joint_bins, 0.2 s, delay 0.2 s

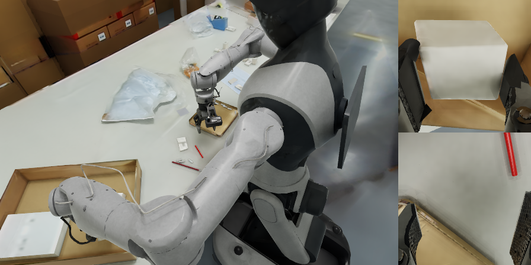R joints 3 -66 -11 -102 -23 -55 53, 284 9 102, -24 23 -94, 69 72 0, 69. L joints -25 -1 37 -84 16 -43 -60, 312 579 95, 1 0 -100, -64 -77 0, 53. Camera -95 609 874, 38 -55 -74, -82 -57 0

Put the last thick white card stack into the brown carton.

152 105 101 141 109 127 80 147 136 121 134 137 133 130 146 25
